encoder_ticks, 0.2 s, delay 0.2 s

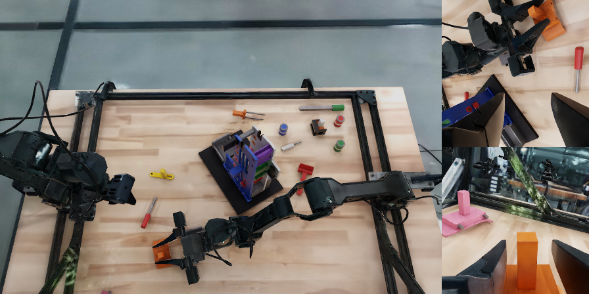R joints 14 156 92 62 -1 -10, -155 187 51, -25 97 -2, 95 25 19, 36. L joints -15 49 52 -58 0 90, -58 242 222, -15 -57 -81, 21 78 -59, 37. Camera -310 11 1041, 43 1 -90, 0 -100 -1
2205,3828,3096,2758,2038,1929,36,1874,2600,2638,1387,2053,3074,37

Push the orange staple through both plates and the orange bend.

2204,3842,3130,2740,2037,1927,33,1874,2600,2638,1387,2053,3074,37
